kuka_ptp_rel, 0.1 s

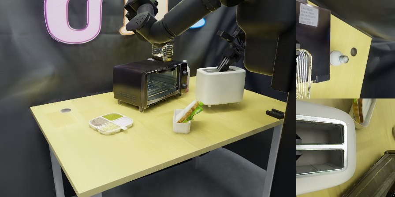R joints 0 -42 29 -141 10 69 58, 306 -104 196, 16 54 -82, 96 -29 -1, 10. L joints -51 25 -34 -84 -3 49 -74, 585 96 333, 19 -68 -71, -96 -28 1, 4. Camera -618 888 533, 80 -49 -34, -53 -85 0

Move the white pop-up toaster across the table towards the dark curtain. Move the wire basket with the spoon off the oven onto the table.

R: PTP_REL {A1 -0.09, A2 -0.02, A3 -0.01, A4 0.03, A5 -0.07, A6 0.02, A7 0.05}
R: GRIP(0.0)
L: GRIP(0.0)
